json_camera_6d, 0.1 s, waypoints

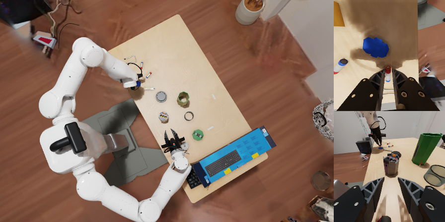R 11 132 1332, -30 -73 61, 94 -35 5, 36. L -237 -241 1440, -7 -20 98, -98 20 -3, 13. Camera 1407, 0 -14 -99
{"right": {"position": [0.011, 0.132, 1.332], "rotation": [-0.175, -0.590, -0.788, 0.937, -0.345, 0.051], "gripper": 0.036}, "left": {"position": [-0.237, -0.241, 1.440], "rotation": [0.190, 0.959, 0.211, -0.980, 0.200, -0.027], "gripper": 0.013}}

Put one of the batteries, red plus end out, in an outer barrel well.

{"right": {"position": [0.011, 0.131, 1.333], "rotation": [-0.173, -0.591, -0.788, 0.938, -0.344, 0.052], "gripper": 0.035}, "left": {"position": [-0.237, -0.245, 1.410], "rotation": [0.183, 0.960, 0.211, -0.981, 0.193, -0.028], "gripper": 0.000}}
